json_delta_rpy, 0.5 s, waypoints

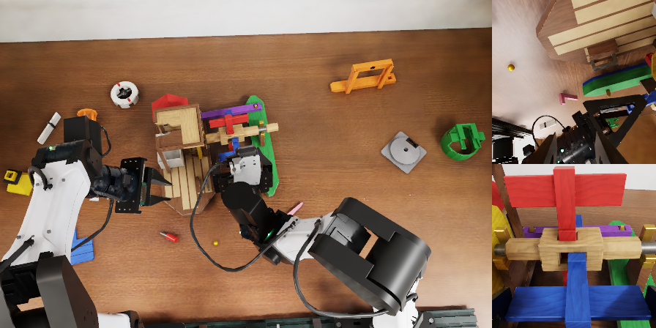R 367 30 95, 93 14 -33, 15 -99 0, 84. L 278 178 140, 9 -64 -76, 97 -10 20, 26. Camera 19 32 914, 37 -2 -93, -4 -100 0

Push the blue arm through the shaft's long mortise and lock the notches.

{"right": {"position": {"x": 1.0, "y": 1.3, "z": -1.6}, "rotation": {"roll": -0.2, "pitch": 0.1, "yaw": 0.2}, "grip": 0.86}, "left": {"position": {"x": 0.1, "y": 0.2, "z": 0.0}, "rotation": {"roll": 0.1, "pitch": -0.1, "yaw": 0.0}, "grip": 0.28}}
